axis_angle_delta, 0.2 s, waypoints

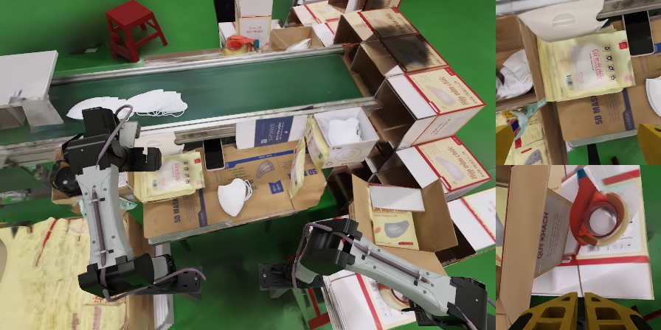R -82 -478 212, 29 -29 -91, -96 -6 -28, 4. L 276 250 309, 47 2 -88, 0 -100 -2, 94. Camera -134 -38 957, 51 -3 -86, -4 -100 1

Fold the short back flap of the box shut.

right position: 0.0 -0.5 -3.5; rotation: -0.21 -0.76 -0.61 4.5; gripper: 0.3
left position: 0.0 0.0 0.0; rotation: 0.13 -0.91 -0.40 0.1
